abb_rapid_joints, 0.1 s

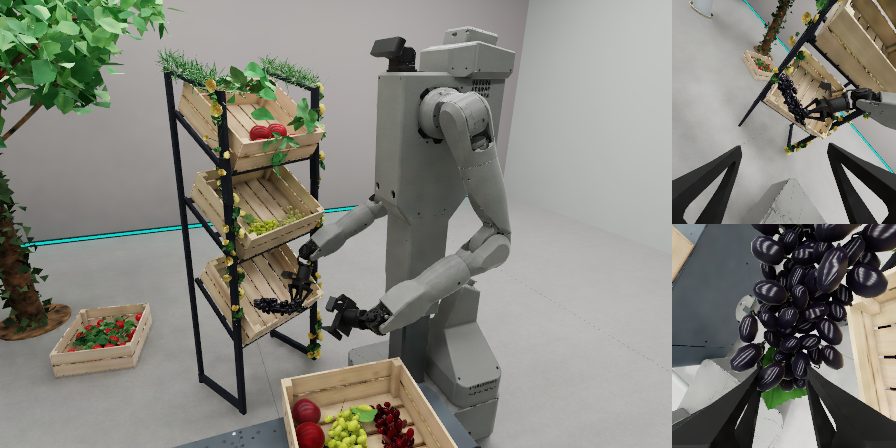R joints 13 -16 8 78 -2 -29 32, 422 -199 587, 39 46 -79, 47 -84 -26, 44. L joints -20 8 1 -86 13 17 57, 387 122 705, 48 -83 -30, -58 -55 59, 90. Camera 750 1244 1466, -31 -89 -34, -95 33 0
T_ROB_R: MoveAbsJ [12.8,-16.5,7.9,78.2,-2.4,-29.1,32.0], vmax, fine, tool0;
T_ROB_R: g_MoveTo 43.9;
T_ROB_L: MoveAbsJ [-20.0,8.4,0.8,-86.0,13.2,17.3,56.6], vmax, fine, tool0;
T_ROB_L: g_MoveTo 89.5;

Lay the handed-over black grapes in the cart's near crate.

T_ROB_R: MoveAbsJ [13.5,-14.2,7.9,77.1,-5.7,-22.7,35.8], vmax, fine, tool0;
T_ROB_R: g_MoveTo 19.9;
T_ROB_L: MoveAbsJ [-17.4,3.6,0.0,-81.1,14.6,15.7,55.1], vmax, fine, tool0;
T_ROB_L: g_MoveTo 90.0;
